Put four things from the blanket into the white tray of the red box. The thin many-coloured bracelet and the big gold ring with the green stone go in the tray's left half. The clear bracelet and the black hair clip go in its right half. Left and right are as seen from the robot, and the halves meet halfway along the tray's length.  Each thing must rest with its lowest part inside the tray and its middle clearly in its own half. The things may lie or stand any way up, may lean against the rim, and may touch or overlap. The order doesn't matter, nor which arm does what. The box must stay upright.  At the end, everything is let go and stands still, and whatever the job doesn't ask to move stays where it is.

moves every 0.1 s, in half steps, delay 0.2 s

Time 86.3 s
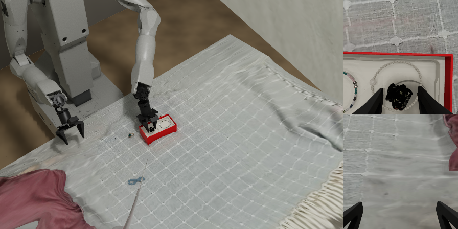C549 R377929575540563433423483438089e291911697 L471944606524589462415500447041e464861729 E500544

L472434496498500499513
L449460493500500500513
L454484497500500500507
L438504495
L430510496
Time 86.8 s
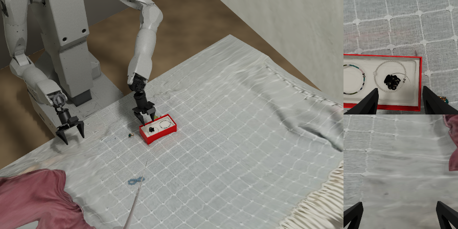C549 R377929575540563433423483438089e291911697 L466929604526588461416500446053e467858730 E500544

L428510494
L437520493e486500479
L457528497e489496481
L471526498
L481514492
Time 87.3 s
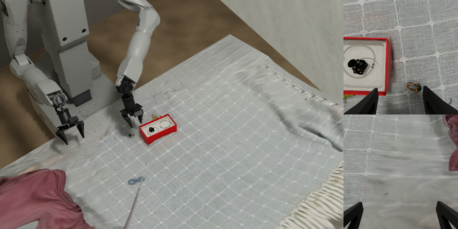C549 R377929575540563433423483438089e291911697 L451933603525589461415500447053e463860726 E500544

L484514495
L488510499
L493510499e505486491
L496514502e503486492
L502512501
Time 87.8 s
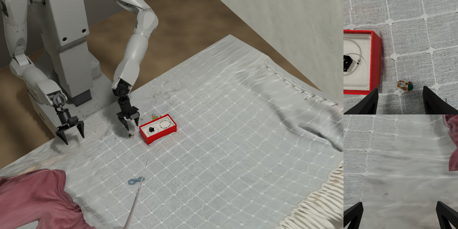C549 R377929575540563433423483438089e291911697 L446937602525589461415500447053e461861724 E500544

L502506494
L501510496
L497510500
L497504500
hold
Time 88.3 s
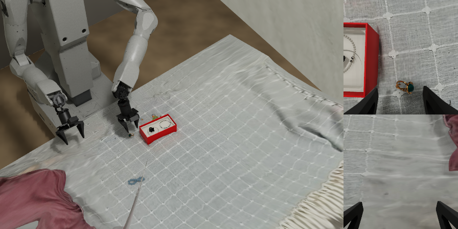C549 R377929575540563433423483438089e291911697 L446940602525589462416500446053e461860723 E500544

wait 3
L496510502500508500500
L489520504500516500500
L491538508502516501500
L495546506502512501500
L502544507
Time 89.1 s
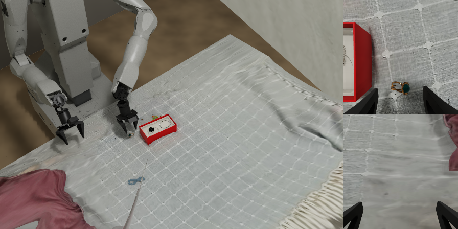C549 R377929575540563433423483438089e291911697 L444943601521589459412499453053e461861723 E500544

L496538505e477532507
L493528502e477532507
L488530506
L493522509503500500495
L500504503500500500495
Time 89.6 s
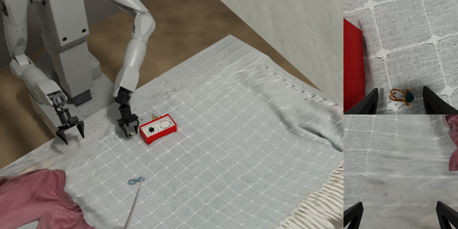C549 R377929575540563433423483438089e291911697 L444951602520589458410500456053e457866724 E500544

L499500502500500500492
L503496500500500500492
L502498501500500500492
L502498501500500500492
L502498501500500500492
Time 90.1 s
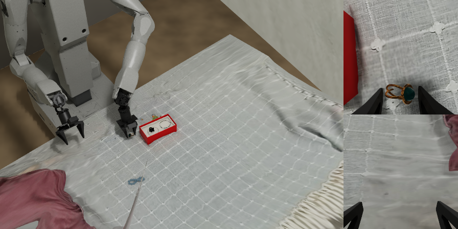C549 R377929575540563433423483438089e291911697 L443954603520589459410500456040e456867724 E500544

L502496501500500500492
L502496501500500500492
L502498501500500500492
L503498500500500500495
L503498500500500500495
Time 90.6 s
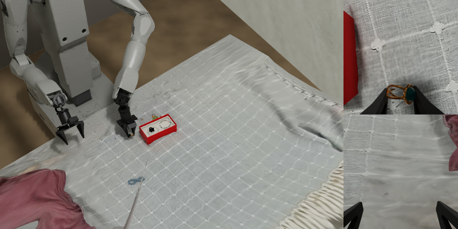C549 R377929575540563433423483438089e291911697 L443954603520589459410500456030e456867724 E500544

L500480500500500500506
L502464501
L501432498
L507412498
L513422500
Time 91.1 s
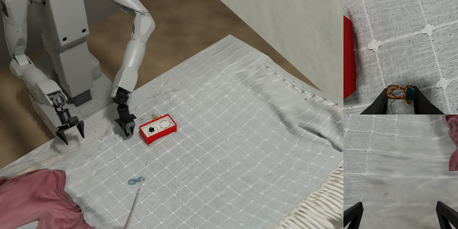C549 R377929575540563433423483438089e291911697 L441950603519589459410499457030e457866724 E500544

L511442499e517484508
L505474504e506496505
L498496506
L497508510
L499504507
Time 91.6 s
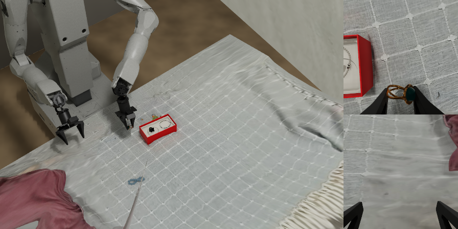C549 R377929575540563433423483438089e291911697 L443934600520588457410499456030e462861725 E500544

L502500504
L502498504
L502500504
L502500504
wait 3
L519490508
L539480512
L562478518
L576476519
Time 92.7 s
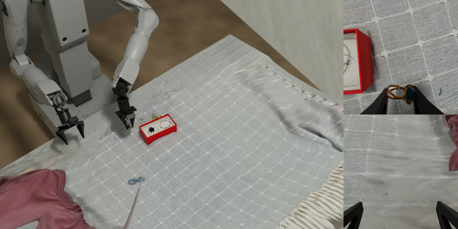C549 R377929575540563433423483438089e291911697 L444936603519589458410499457030e463861727 E500544

L582472519
L555480510
L550490511
L560496514
L572496518
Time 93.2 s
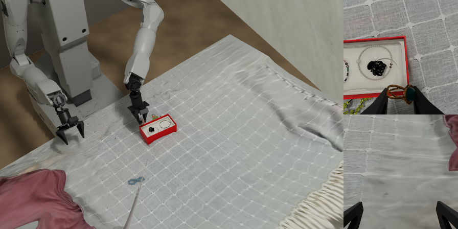C549 R377929575540563433423483438089e291911697 L460932608520589459410500456030e469857733 E500544

L553496514
L568494518
L568496518e519476515
L576496519e520474516
L551490510
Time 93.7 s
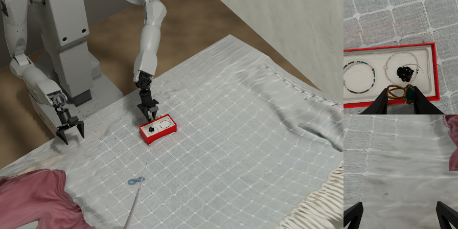C549 R377929575540563433423483438089e291911697 L472932611518589459410498457030e473854737 E500544

L555492510
L559498513
L543498511
L523516506
L513534503
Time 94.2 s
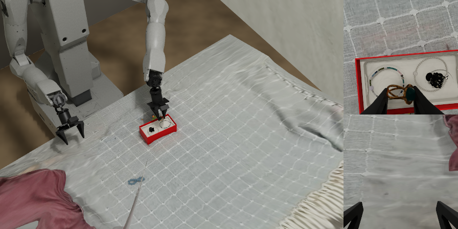C549 R377929575540563433423483438089e291911697 L485932614519589459410499456030e476851740 E500544

L509534502
L499532502
L492526497
L494522495
L498518496
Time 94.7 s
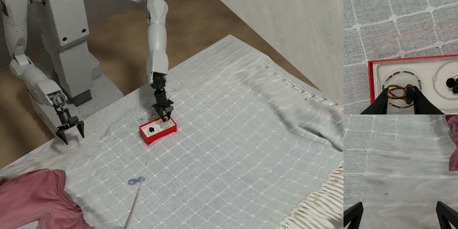C549 R377929575540563433423483438089e291911697 L490938616520589459410500456030e475852740 E500544

L500516497
L498510499
L497508498
L497510498
L498514496
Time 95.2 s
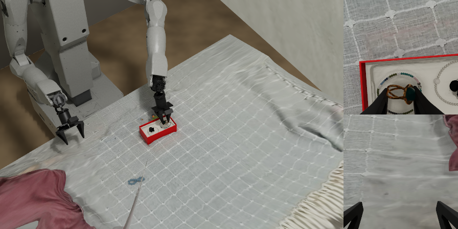C549 R377929575540563433423483438089e291911697 L490942615520589459410499456030e474854739 E500544

L497512498e490514497
L497506498501500498514e493512499
L494504501500500500513
L494502501500500500508
hold
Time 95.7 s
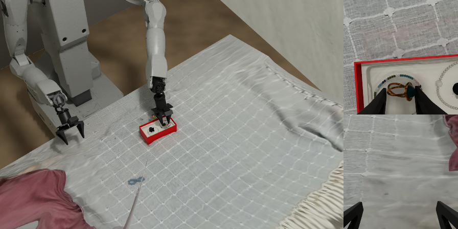C549 R377929575540563433423483438089e291911697 L489945615520589459410499456037e472856739 E500544

hold
hold
hold
hold
hold
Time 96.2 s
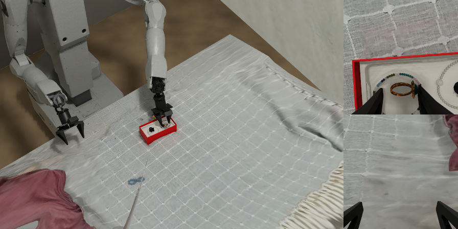C549 R377929575540563433423483438089e291911697 L489945616520589459410500456041e472856739 E500544

hold
L500482500
L500464500
L493434505
L500408513
L497404533
L489416553
L483444550
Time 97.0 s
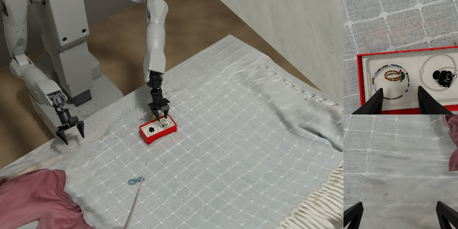C549 R377929575540563433423483438089e291911697 L486930617520589459410500456041e476852744 E500544

L489466540
L497488523
L498496509
L494498501
L496498499
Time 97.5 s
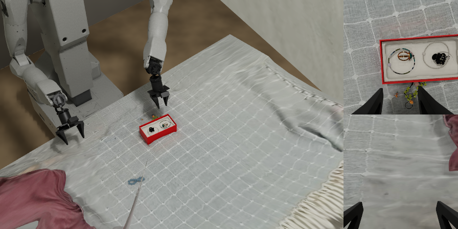C549 R377929575540563433424483438089e291911697 L485921626521589459411501455041e481847753 E500544

hold
hold
hold
hold
hold
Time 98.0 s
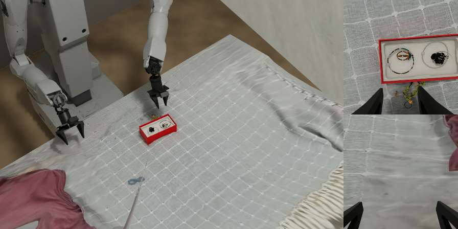C549 R377929575540563433424483438089e291911697 L485921626521589459411500455041e481847753 E500544

hold
hold
hold
hold
hold
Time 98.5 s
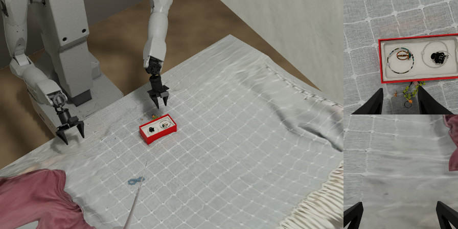C549 R377929575540563433424483438089e291911697 L485921626521589459411500455041e481847753 E500544

hold
hold
hold
hold
hold
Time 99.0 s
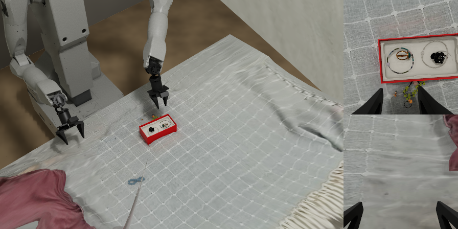C549 R377929575540563433424483438089e291911697 L485921626521589459411500455041e481847753 E500544

done
